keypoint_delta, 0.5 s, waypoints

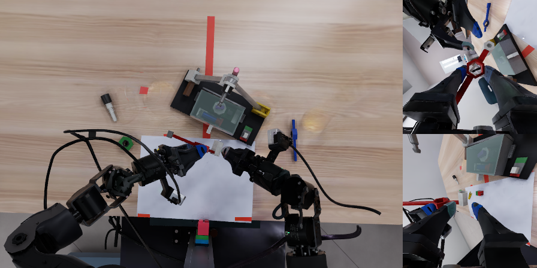R 65 1059 30, -68 59 43, 56 80 -22, 32. L -1 1028 41, 88 31 37, -38 91 14, 34. Camera 1209, 0 100 7, 100 0 0

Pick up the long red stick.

R487511511503504500498497502 L500500500514469494488532504
